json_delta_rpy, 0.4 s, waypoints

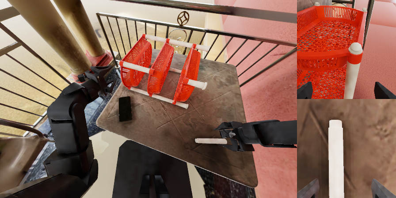R 270 -296 70, 6 34 -94, 100 -3 5, 59. L 522 195 211, 84 -51 -18, 21 -1 98, 68. Base. Camera 216 24 511, 50 1 -87, 0 -100 -1

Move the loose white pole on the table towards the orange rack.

{"right": {"position": {"x": -15.3, "y": 5.4, "z": -32.0}, "rotation": {"roll": -0.1, "pitch": 3.4, "yaw": -0.1}, "grip": 0.60}, "left": {"position": {"x": -0.1, "y": 0.1, "z": -0.1}, "rotation": {"roll": 0.0, "pitch": 0.1, "yaw": 0.1}}}
